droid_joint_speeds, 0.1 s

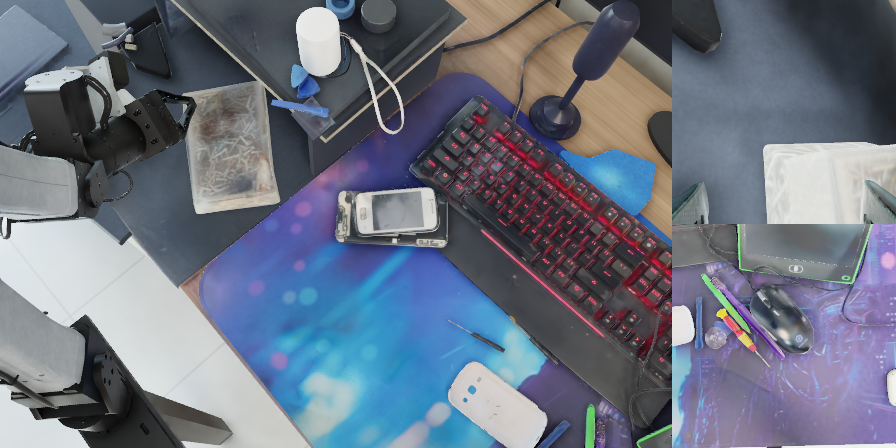R joints -13 78 97 -84 -6 -11, 276 -278 311, 44 0 -90, -2 -100 -1, 98. L joints 54 97 27 31 27 -27, 280 479 45, 78 29 -56, 62 -51 60, 63. Camera 159 8 746, 24 27 -93, 75 -66 0

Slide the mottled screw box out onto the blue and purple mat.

[0.00, 0.00, 0.00, 0.00, 0.00, 0.00, 0.00, 0.18, -0.38, -0.24, -0.23, -0.06, -0.07, 0.37]
